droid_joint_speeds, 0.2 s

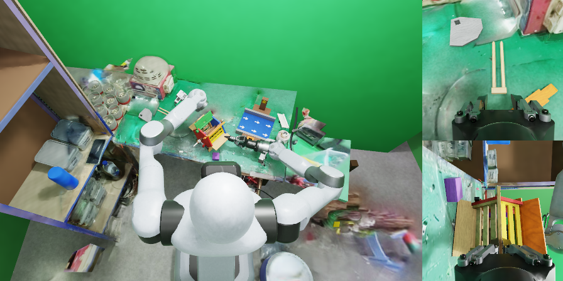R joints -16 41 -54 70 -50 35 42, 518 -75 95, 33 95 0, 0 0 100, 6. L joints -16 -81 67 -39 -149 -8 -78, 707 208 46, 27 44 -85, 86 -52 0, 42. Camera -128 30 1247, 48 -2 -88, -2 -100 1

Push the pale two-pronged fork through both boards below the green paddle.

[0.00, 0.00, 0.00, 0.00, 0.00, 0.00, 0.00, 1.00, 0.04, -0.04, 0.01, 0.13, 0.00, 0.05, 0.08, 0.52]
